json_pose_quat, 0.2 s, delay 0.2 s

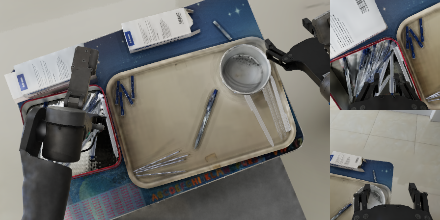R 366 -242 204, 82 8 -57, 11 -99 3, 72. L 389 162 72, 23 -8 -97, -52 -85 -5, 27. Camera 186 73 1151, 14 -6 -99, -38 -93 0
{"right": {"position": [0.366, -0.242, 0.204], "rotation": [0.014, -0.883, -0.057, -0.466], "gripper": 0.072}, "left": {"position": [0.389, 0.162, 0.072], "rotation": [0.009, 0.955, -0.270, 0.121], "gripper": 0.027}}

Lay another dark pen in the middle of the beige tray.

{"left": {"position": [0.401, 0.205, 0.071], "rotation": [-0.006, 0.961, -0.254, 0.111]}}
